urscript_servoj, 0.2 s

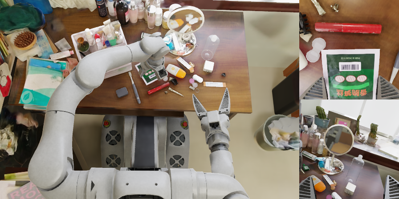R joints -154 18 3 -167 -28 -18 26, 368 -258 275, 94 0 -34, 11 -95 30, 119. L joints -4 0 123 -59 -5 1 -61, 570 -16 53, 15 9 -98, -50 86 0, 89. Camera -13 -10 1306, 32 -1 -95, 1 -100 1
servoj([-2.6891, 0.3072, 0.0561, -2.9180, -0.4870, -0.3139, 0.4588]) # right
rq_move(2) # right
servoj([-0.0710, -0.0040, 2.1432, -1.0316, -0.0956, 0.0153, -1.0643]) # left
rq_move(66) # left

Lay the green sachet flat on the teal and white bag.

servoj([-0.1069, 0.0425, 2.1455, -1.1586, -0.1025, 0.0849, -1.0586]) # left
rq_move(70) # left
